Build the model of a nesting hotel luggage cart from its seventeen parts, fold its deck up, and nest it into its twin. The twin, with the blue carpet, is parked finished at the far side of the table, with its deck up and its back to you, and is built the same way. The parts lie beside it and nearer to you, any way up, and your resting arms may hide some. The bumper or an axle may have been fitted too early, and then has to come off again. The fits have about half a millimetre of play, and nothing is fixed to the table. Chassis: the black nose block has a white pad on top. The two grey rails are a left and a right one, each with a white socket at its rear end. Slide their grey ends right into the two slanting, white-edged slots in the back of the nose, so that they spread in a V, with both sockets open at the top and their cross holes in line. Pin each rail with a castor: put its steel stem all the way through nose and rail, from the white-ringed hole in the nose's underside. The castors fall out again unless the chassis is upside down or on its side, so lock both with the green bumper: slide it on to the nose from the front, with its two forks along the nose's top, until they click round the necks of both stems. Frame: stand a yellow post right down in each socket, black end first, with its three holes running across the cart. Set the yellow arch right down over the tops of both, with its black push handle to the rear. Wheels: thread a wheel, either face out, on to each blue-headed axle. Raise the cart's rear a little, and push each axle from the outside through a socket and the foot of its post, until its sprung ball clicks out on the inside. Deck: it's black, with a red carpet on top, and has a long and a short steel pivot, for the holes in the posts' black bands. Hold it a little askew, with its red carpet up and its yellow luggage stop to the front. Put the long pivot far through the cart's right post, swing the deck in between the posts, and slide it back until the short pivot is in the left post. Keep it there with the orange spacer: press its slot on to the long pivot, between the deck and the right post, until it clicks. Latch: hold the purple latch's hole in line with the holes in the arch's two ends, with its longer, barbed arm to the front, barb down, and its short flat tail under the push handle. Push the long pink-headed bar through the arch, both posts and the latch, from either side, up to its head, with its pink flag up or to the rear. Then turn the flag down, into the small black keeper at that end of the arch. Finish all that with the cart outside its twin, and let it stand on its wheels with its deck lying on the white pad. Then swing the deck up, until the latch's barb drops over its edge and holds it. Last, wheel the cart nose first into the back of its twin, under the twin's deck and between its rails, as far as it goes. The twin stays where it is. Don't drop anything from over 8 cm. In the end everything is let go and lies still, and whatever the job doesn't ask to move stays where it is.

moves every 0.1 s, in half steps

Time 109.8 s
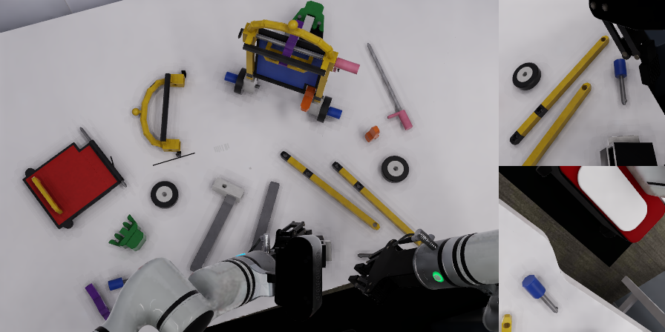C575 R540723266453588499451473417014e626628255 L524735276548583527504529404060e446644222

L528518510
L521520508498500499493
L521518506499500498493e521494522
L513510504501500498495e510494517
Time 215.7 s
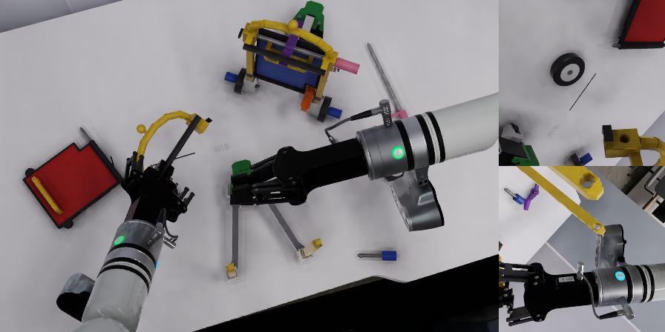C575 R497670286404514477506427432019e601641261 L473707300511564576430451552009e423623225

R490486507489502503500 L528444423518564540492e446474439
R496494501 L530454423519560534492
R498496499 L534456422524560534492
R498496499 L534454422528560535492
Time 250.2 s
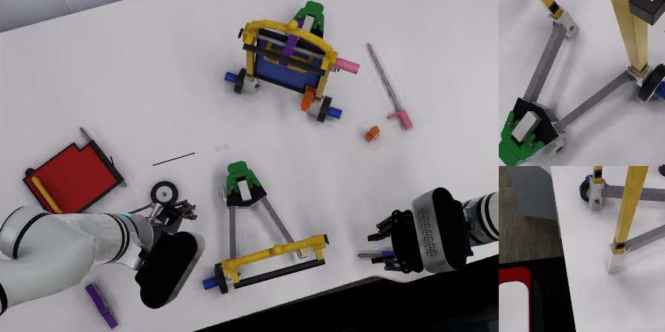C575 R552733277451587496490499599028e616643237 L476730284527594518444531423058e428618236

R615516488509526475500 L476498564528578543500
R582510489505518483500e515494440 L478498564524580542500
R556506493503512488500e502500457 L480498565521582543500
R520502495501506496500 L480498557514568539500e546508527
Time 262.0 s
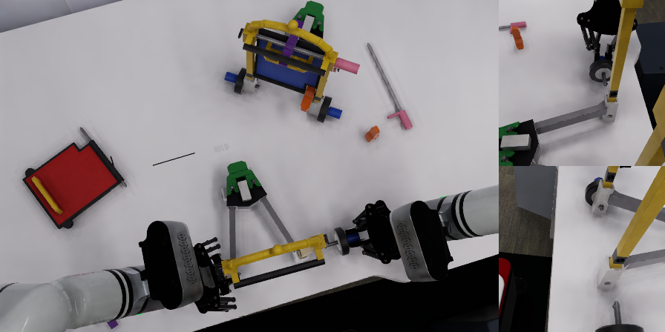C575 R541737282445584500472482594014e606649237 L496724267560578519529502404018e422629215

L504502499
L500500500500500500482
L498502499500500500482
L498500499500500500491
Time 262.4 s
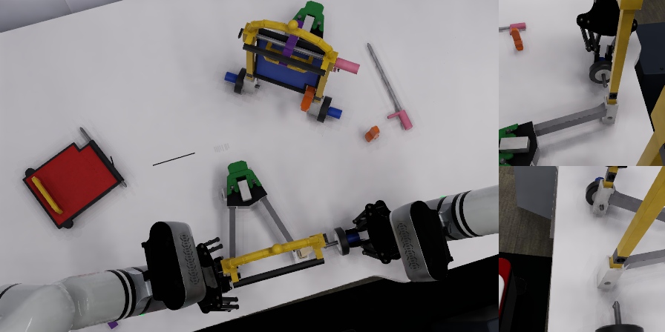C575 R541737282445584500472482594014e606649237 L497724268560578520529502404010e422629215

L498500499500500500491
L500500500500500500490
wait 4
R494500498 L499496502494500498490
R487500496 L498490506490500497490
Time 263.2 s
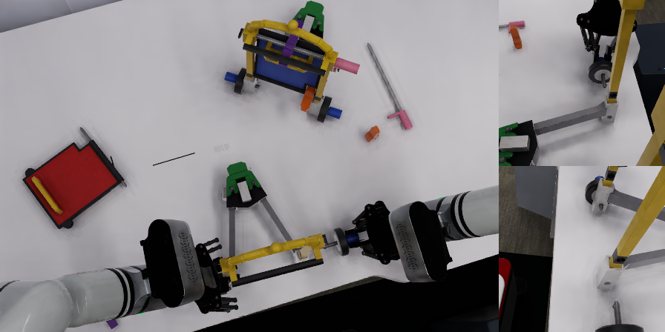C575 R540737282446584500472482595014e605649237 L496723267560578518529499404010e422629216

R485498496 L499486512488500497490
R484496498 L501484513489500495490
R490498499 L501484511491500495490
R496498501 L502486507491500495490
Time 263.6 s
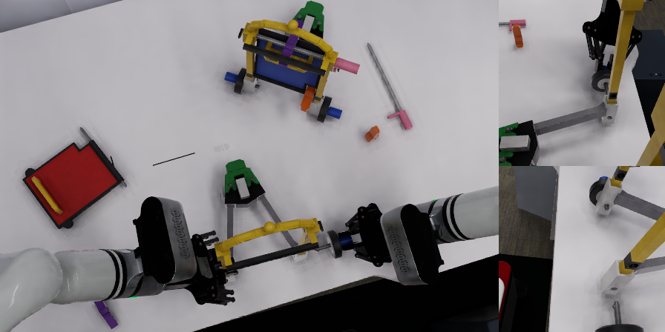C575 R538737281445584500472482594014e605649237 L496721269562578512529491405010e423628219

Re513494504 L505492505
Re513494504 L503496503
R503498503 L504498501
L503498503
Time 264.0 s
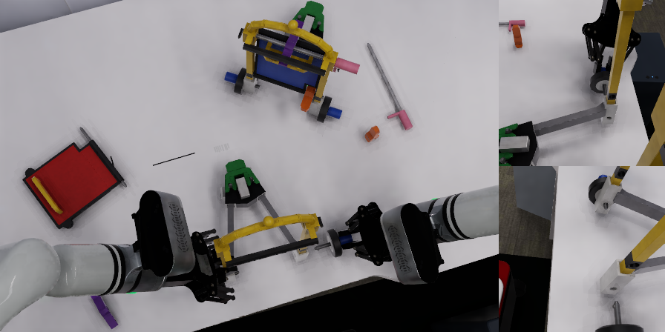C575 R538737281445584500472482594014e606649237 L496720270563577511529489405010e424628221

L503498503
L503498503
hold
hold
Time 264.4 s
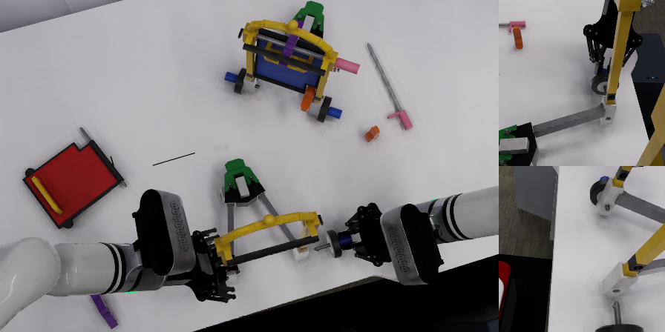C575 R538737281445584500472482594014e606649237 L496720270563577511529490405010e424628221

hold
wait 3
R491504502504500501490
R482508503506496502490
R485506500
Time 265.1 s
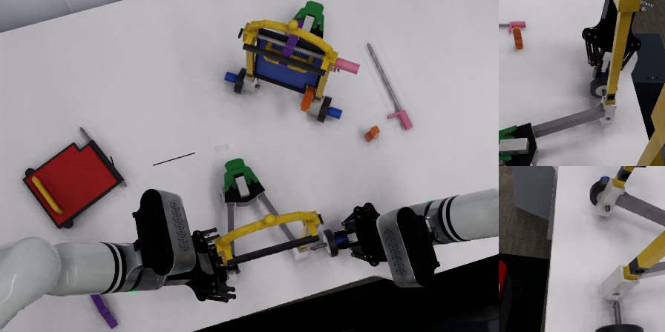C575 R536738281445583501471480594014e605649237 L496720270563577511529490405010e424628221

R494502500
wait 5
R498500499
R496500499
R496500499
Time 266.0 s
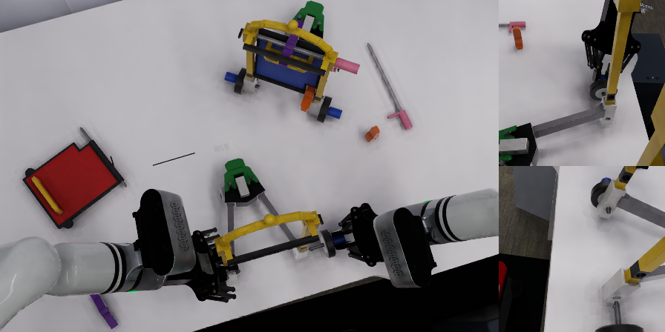C575 R536738281445583501471480593014e604649237 L496720270563577511529490405010e424628221

R494498498
R494498500
R494498500e511494505
R494500498e514494508
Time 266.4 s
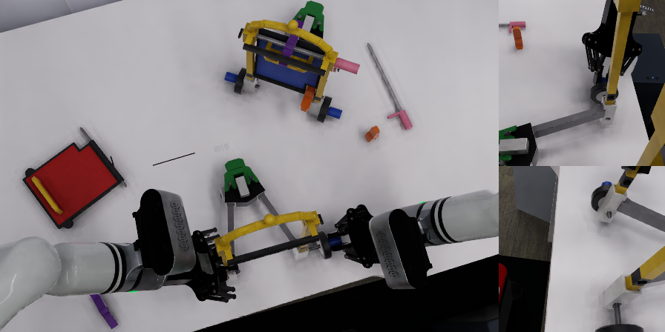C575 R534738281445583501471480594014e605649238 L496720270563577511529490405010e424628221

R499500502
R498498501
R496498501
R496498501
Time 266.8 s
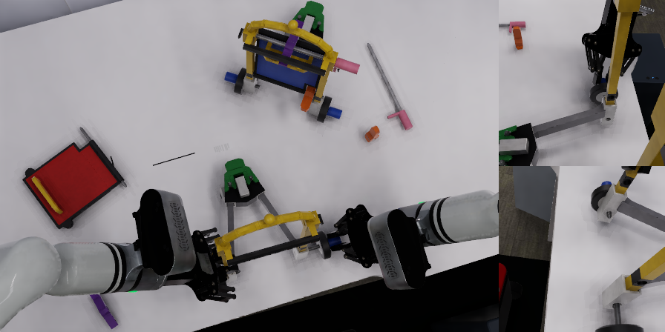C575 R534738281445583501471480594014e605648239 L496720270563577511529490405010e424628221

R494498498
R496498499
Re510496503
Re510496503
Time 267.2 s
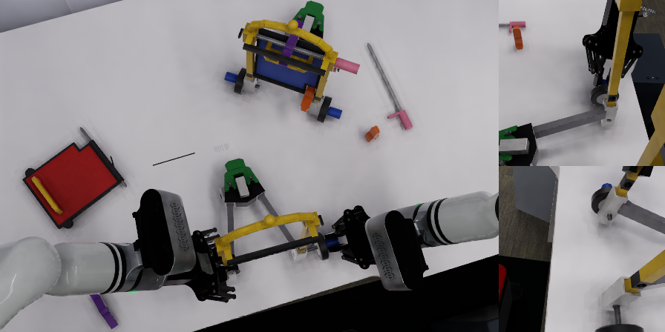C575 R533738280445583501471480594014e606648239 L496720270563577511529490405010e424628221

hold
hold
hold
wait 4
R492500498
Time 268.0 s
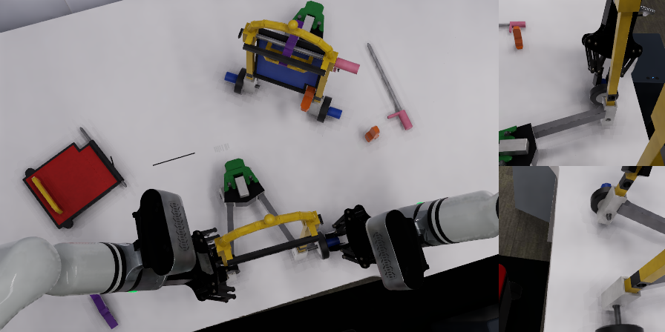C575 R533738281445583501471480594014e606648239 L496720270563577511529490405010e424628221

R485500494500502500490
R479500492
R479500492
R485500494
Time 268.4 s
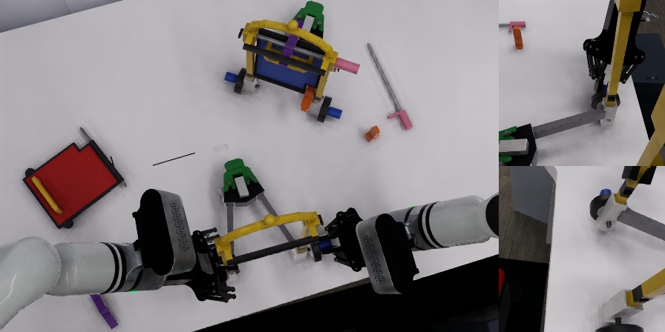C575 R530738279445583501472480594014e605649239 L496720270563577511529490405010e424628221

R489500495
R493500496e507496506
R492500498e510494509
R496500501
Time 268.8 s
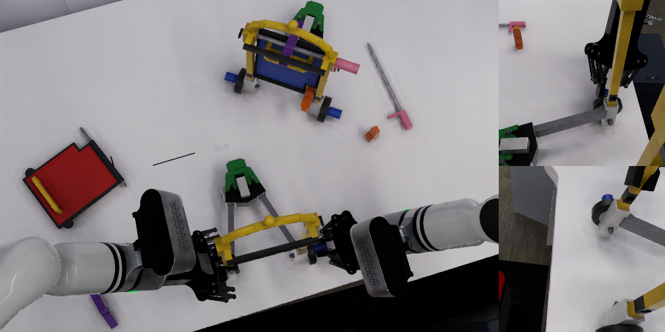C575 R528737279445583501472480594014e605648239 L496720270563577511529490405010e424628221

R496500501
hold
hold
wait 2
R498500499500500500514
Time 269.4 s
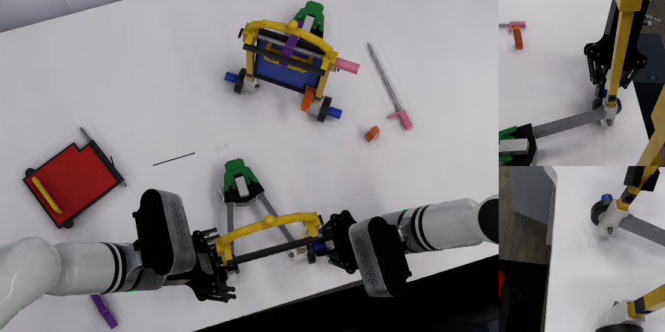C575 R528738279445583501472480594015e605648240 L496720270563577511529490405010e424628221

R498500499500502500509
R498500499500500500507
hold
hold
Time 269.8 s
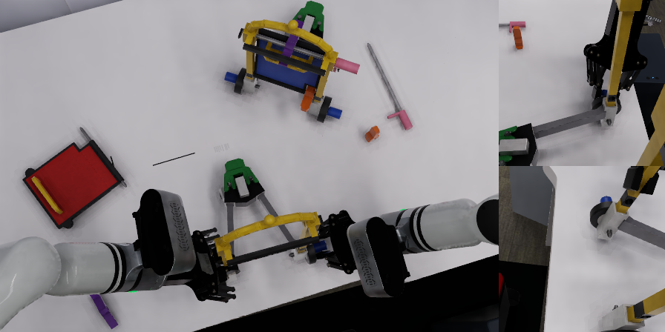C575 R528737279445583502472480594023e605649240 L496720270563577511529490405010e424628221

hold
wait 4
R504494499 L501504496504500501490
R508488500 L504508495508500502490
R510484501 L501512490508500502490
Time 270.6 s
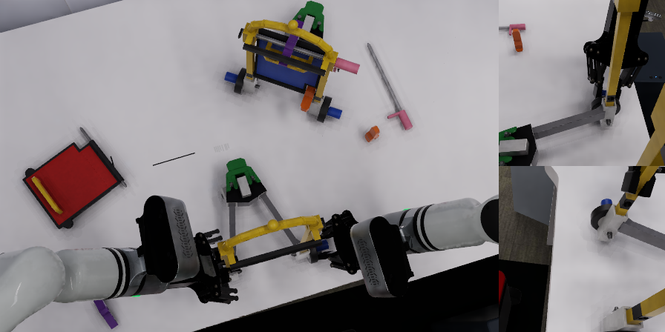C575 R529736278445583501472480594023e606648239 L497721269562577513529493404010e423629219

R512484501 L498512491510500503490
R512484501 L498512491509500505490
R510484501 L500510494507500504490
R508484500 L499506496
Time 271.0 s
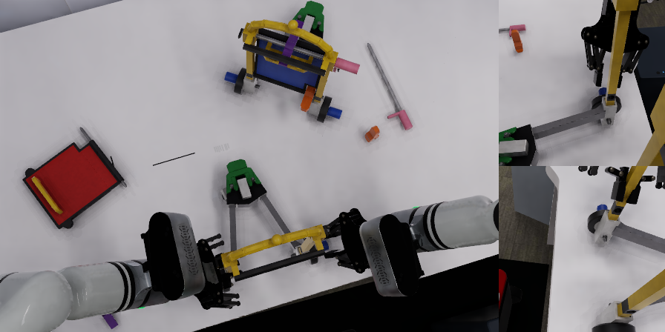C575 R531733279445584501472480594023e608647239 L497723268561577517529499404010e422629216

R508484500 L497504497
R506490502 L497502497
R502496501 L497502497
L497502497
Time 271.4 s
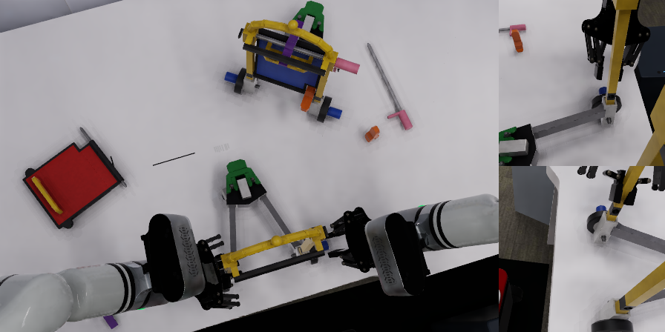C575 R532732279445584501472480594023e610647239 L497723268561577518529499404010e422629216

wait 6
L500500500500500500514
L500500500500500500512
L500500500500500500510
hold
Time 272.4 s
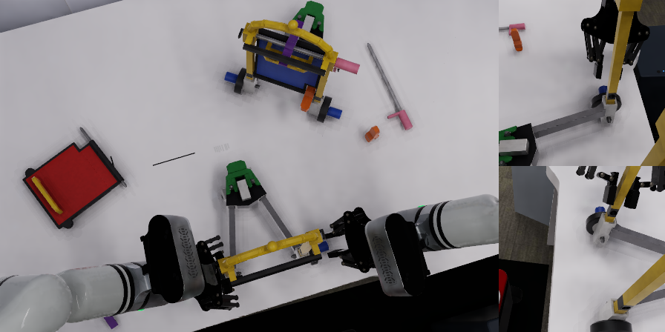C575 R532732279445583501472480594023e610647238 L497723268561577518529499404021e422629216

hold
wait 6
R508492502504496501500 L488486499
R515482504507490504500 L476472496
R521484506511488505500 L467460493
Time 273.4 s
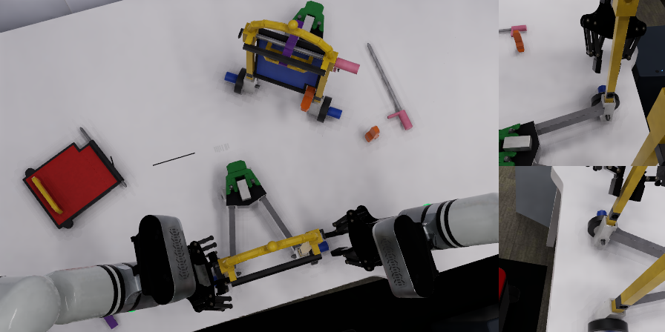C575 R533729279443582502468475591023e612646238 L494719267561577518529499404021e420626215

R519490505511488505500 L463454492
R510496501508492502500 L449464503506504508500
R506500502 L440476513514510518500
L418496533523524536500
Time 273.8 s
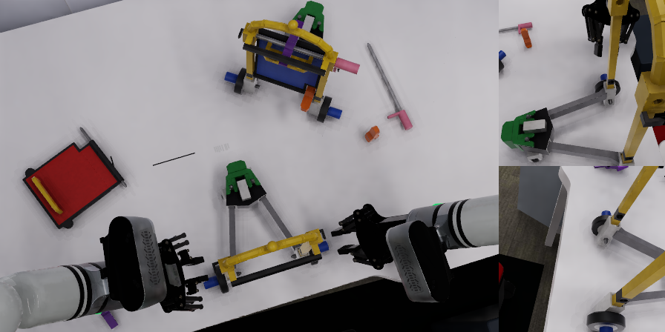C575 R535728280441581503464471589023e614645237 L483714268554582519523508403021e414618214

L401510549532536550500
L385518564535544560500
L380520566534550565500
L377520570527550568500e516468556
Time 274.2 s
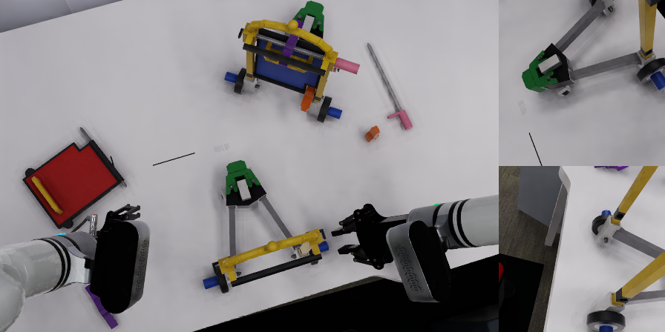C575 R535728280441581503464471589023e614645237 L460718279524593527484531406021e414611222

L377518568522552570500e521484551
L379518568518552571500
L382520567511552572500
L394518560505546564500
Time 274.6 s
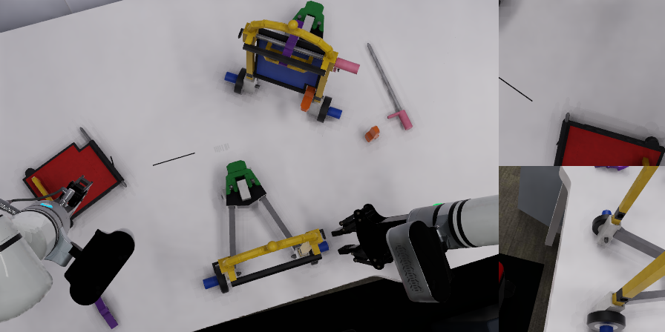C575 R535728280442581503464471589023e614645237 L434722292487593535438520424021e420611231

L410514554501540556500e536540520
L437510539499528541500e528544506
L459510522499516527500
L483506510499508512500
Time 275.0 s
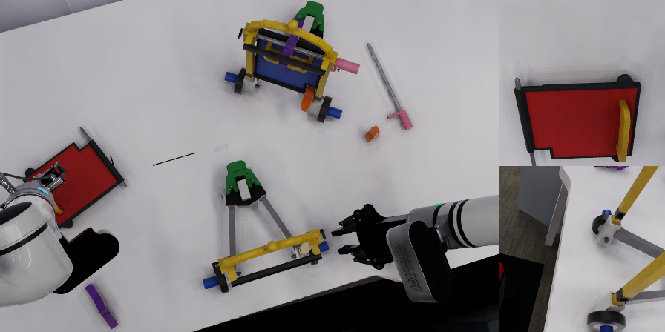C575 R535728280442581503464471589023e614645237 L422724299470587538423501437021e425616234

L497502503
L503500503
hold
hold
hold
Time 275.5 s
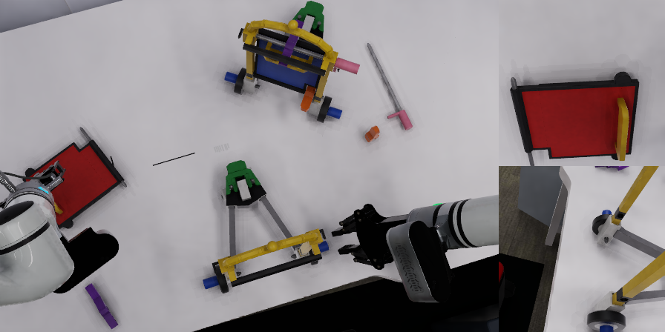C575 R535728280442581503464471589023e614645237 L422724300469587538422500437021e426617234

hold
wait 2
L506516493
L510532486
L511544482
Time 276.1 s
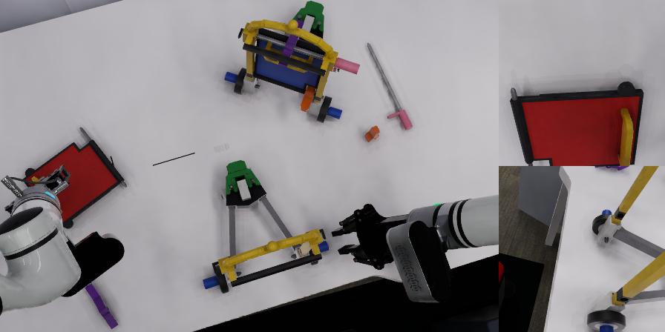C575 R535728280442581503464471589023e614645237 L423728298469587538422500437021e427620234

L508544486e515548475
L504538495e517546478
L497536497
L494528507500498500492
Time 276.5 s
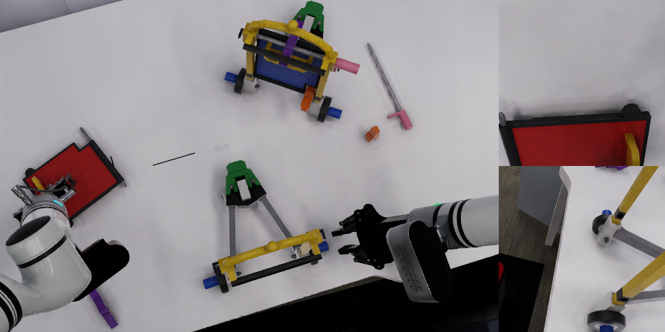C575 R535728280442581503464471589023e614645237 L423735298469587538422500437020e430627231

L495524509501500498492
L500514506501500498494
L499504502
L502500501500500500486
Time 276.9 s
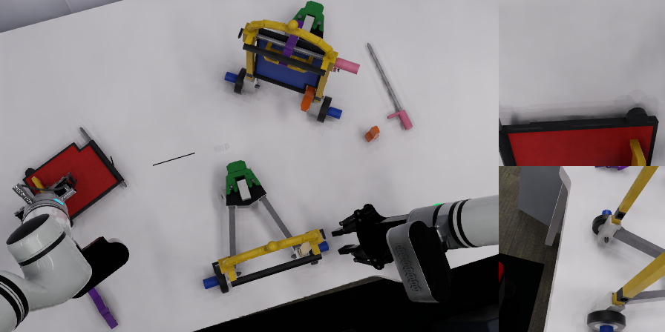C575 R535728280442581503464471589023e614644237 L422738299470587538422500437009e432628232

L500500500500500500486
L500500500500500500494
L500500500500500500494
L500500500500500500494
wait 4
R511490499508490500500 L500480500
R521480500518480501500 L500460500
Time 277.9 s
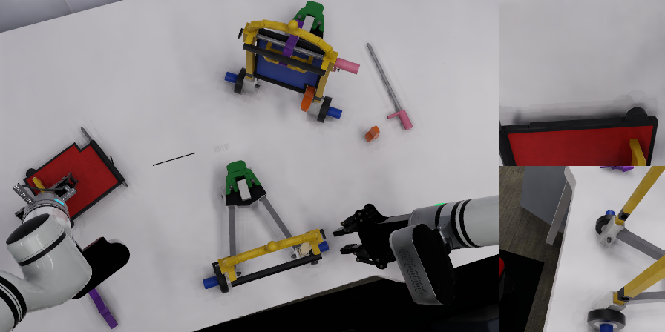C575 R536727280441581503459467585023e616643237 L423735298470587538422500437006e431626232

R536464498535464501500 L513450504490512499494
R545454496548450501500 L528450504478524496494
R538456496550438499500 L554456509466540488494
R525460499550430499500 L567462506456550486494
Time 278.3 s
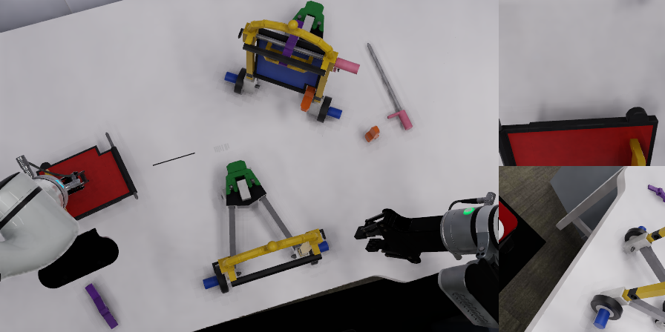C575 R543719279439579506432443546023e624637235 L430727298481595525409492460006e430617238

R506466502547426503500e516482525 L576464509458552480494e546476552
R499482504525458501500e500496515 L558478508476530483494
R493484502522458502500 L556482501474530482494
R492488498518468501500 L540486499478528488494
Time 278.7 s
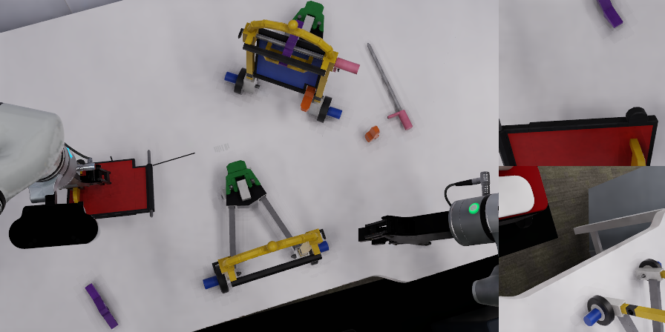C575 R543715279437577501423437504023e626635239 L440722300495600508401496489006e438614246

R495484503524460503500 L578462472478536475494
R490478499540434507500 L600444430470560467494
R490476506545428510500 L608442441482572462494
R490474506545428510500 L612456465495576459494
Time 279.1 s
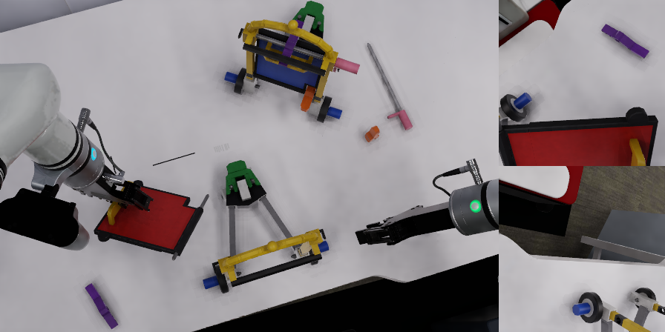C575 R541711280434575493437440452023e626633245 L460712290518598490408520534006e442612249

R489474503544430512500 L604486508518578464494
R488474505546428515500e484504527 L602506545536576466494
R487476503547430517500e481508524 L596522564551572473494
R480478499547432519500 L593530569558568477494
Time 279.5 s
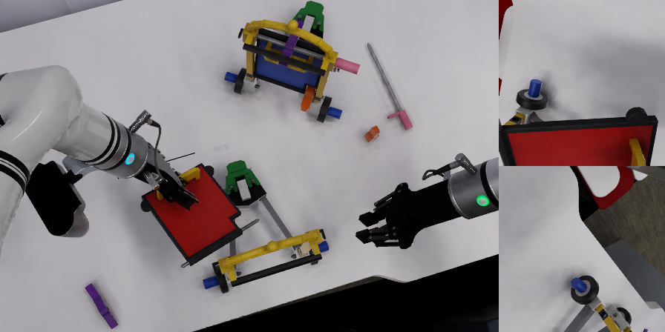C575 R539706280433572483481461410023e623633251 L480714299535593502447518583006e444616248

R470488496548434515500 L586522549556562484494
R460496495551436512500 L582514527549550489494
R454506487544448506500 L559506510538538492494
R450514486535460499500 L536504506526524495494
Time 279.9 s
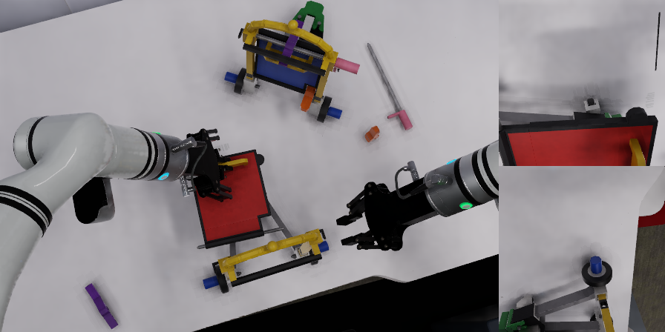C575 R532707279437575480522493403023e619634255 L495716305546587517479491597006e442623243

R454522487523476498500 L518502503513510497494
R459522491514486502500 L504500501e496494501
R470524490506494502500 L501500498e499492504
R473526493
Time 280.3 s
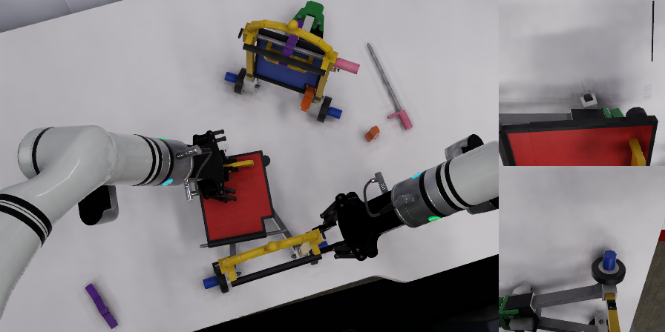C575 R526712277439577482531502405023e615637256 L496717304547586519482488598006e441623242

R483516493
R493504496
hold
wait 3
R488508497
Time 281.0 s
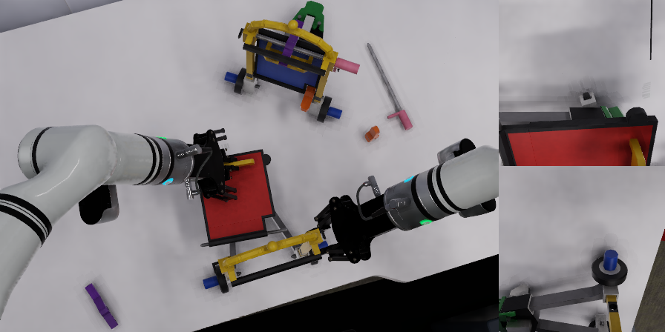C575 R524713277438577482531502405023e613638256 L496716305547586519482488598006e441623242

R481518495
R479522492498500499495
R481520495498500499495
R488512497
